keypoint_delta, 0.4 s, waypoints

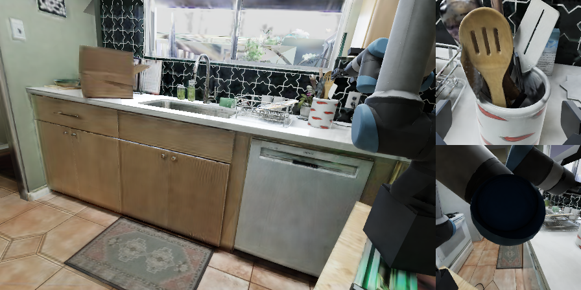R 640 -26 1123, 11 42 90, 99 -1 -12, 85. Camera 263, 3 33 94, 100 -10 0

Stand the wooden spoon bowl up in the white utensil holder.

R500497498505500498496499500
